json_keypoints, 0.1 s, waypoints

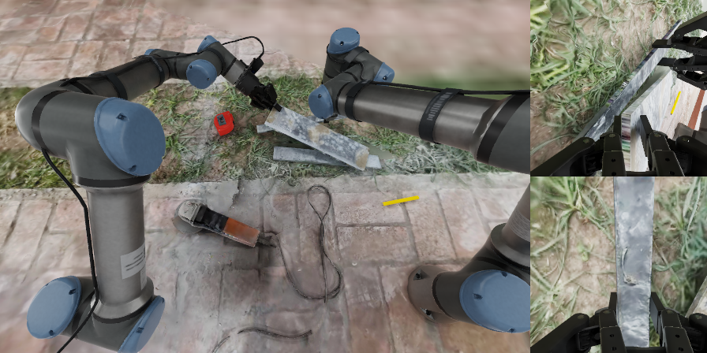R 613 -218 51, 0 -7 -100, -99 -10 1, 34. L 621 -28 91, -35 -74 -58, -22 -53 82, 21. Camera 60 6 743, 40 2 -92, -1 -100 -2
{"right": {"points": [612.8, -209.2, 170.9, 639.3, -215.1, 51.0, 585.9, -220.6, 51.4]}, "left": {"points": [662.7, 60.8, 160.0, 616.2, -38.7, 107.5, 625.0, -17.0, 74.4]}}

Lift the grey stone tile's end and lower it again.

{"right": {"points": [621.4, -223.8, 177.7, 631.7, -232.0, 58.0, 611.8, -234.1, 58.1]}, "left": {"points": [663.8, 60.6, 159.2, 619.1, -33.1, 98.3, 623.4, -22.4, 82.0]}}
